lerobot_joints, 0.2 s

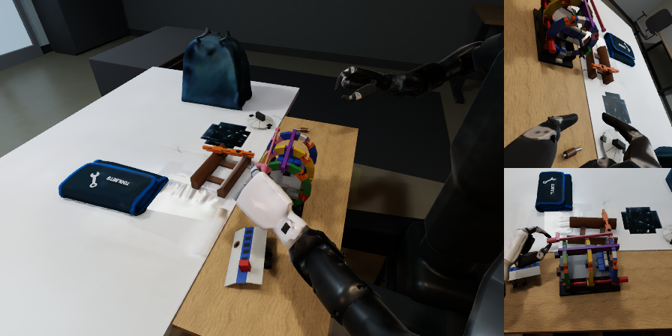R joints -1 -68 31 -32 3 5 -38, 364 -260 181, 58 67 -46, 71 -15 68, 26, tips 9 92 176, 9 138 189, -6 89 119, -24 94 123, -44 99 121. L joints -33 49 -60 -4 0 -3 47, 471 139 151, 44 -85 -30, 70 12 70, 14, tips -13 106 175, -12 145 178, 3 103 116, 23 104 115, 41 111 118. Camera 312 608 570, 28 -72 -63, -93 -36 0
{"right_j1.pos": -0.5, "right_j2.pos": -68.4, "right_j3.pos": 31.1, "right_j4.pos": -31.7, "right_j5.pos": 2.7, "right_j6.pos": 5.4, "right_j7.pos": -38.3, "right_grip.pos": 32, "right_thumb_x.pos": 9.0, "right_thumb_y.pos": 91.7, "right_thumb_z.pos": 176.1, "right_index_x.pos": 9.2, "right_index_y.pos": 138.4, "right_index_z.pos": 188.8, "right_middle_x.pos": -5.8, "right_middle_y.pos": 89.1, "right_middle_z.pos": 118.7, "right_ring_x.pos": -24.1, "right_ring_y.pos": 94.1, "right_ring_z.pos": 123.4, "right_little_x.pos": -43.8, "right_little_y.pos": 98.6, "right_little_z.pos": 121.4, "left_j1.pos": -33.3, "left_j2.pos": 49.0, "left_j3.pos": -60.0, "left_j4.pos": -4.4, "left_j5.pos": -0.1, "left_j6.pos": -2.9, "left_j7.pos": 47.0, "left_grip.pos": 16, "left_thumb_x.pos": -13.2, "left_thumb_y.pos": 105.6, "left_thumb_z.pos": 174.7, "left_index_x.pos": -12.1, "left_index_y.pos": 144.9, "left_index_z.pos": 177.5, "left_middle_x.pos": 3.4, "left_middle_y.pos": 103.4, "left_middle_z.pos": 116.2, "left_ring_x.pos": 22.6, "left_ring_y.pos": 103.8, "left_ring_z.pos": 115.3, "left_little_x.pos": 40.6, "left_little_y.pos": 111.5, "left_little_z.pos": 117.8}

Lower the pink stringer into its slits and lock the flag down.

{"right_j1.pos": -0.5, "right_j2.pos": -68.4, "right_j3.pos": 31.1, "right_j4.pos": -31.7, "right_j5.pos": 2.7, "right_j6.pos": 5.4, "right_j7.pos": -38.3, "right_grip.pos": 37, "right_thumb_x.pos": 9.1, "right_thumb_y.pos": 92.6, "right_thumb_z.pos": 175.8, "right_index_x.pos": 9.2, "right_index_y.pos": 137.8, "right_index_z.pos": 188.6, "right_middle_x.pos": -5.8, "right_middle_y.pos": 89.2, "right_middle_z.pos": 118.7, "right_ring_x.pos": -24.1, "right_ring_y.pos": 94.1, "right_ring_z.pos": 123.3, "right_little_x.pos": -43.8, "right_little_y.pos": 98.6, "right_little_z.pos": 121.4, "left_j1.pos": -33.5, "left_j2.pos": 48.5, "left_j3.pos": -60.1, "left_j4.pos": -4.7, "left_j5.pos": 0.0, "left_j6.pos": -2.3, "left_j7.pos": 47.0, "left_grip.pos": 0, "left_thumb_x.pos": -13.2, "left_thumb_y.pos": 105.3, "left_thumb_z.pos": 174.7, "left_index_x.pos": -12.1, "left_index_y.pos": 144.9, "left_index_z.pos": 177.5, "left_middle_x.pos": 3.4, "left_middle_y.pos": 103.4, "left_middle_z.pos": 116.2, "left_ring_x.pos": 22.6, "left_ring_y.pos": 103.8, "left_ring_z.pos": 115.3, "left_little_x.pos": 40.6, "left_little_y.pos": 111.5, "left_little_z.pos": 117.8}
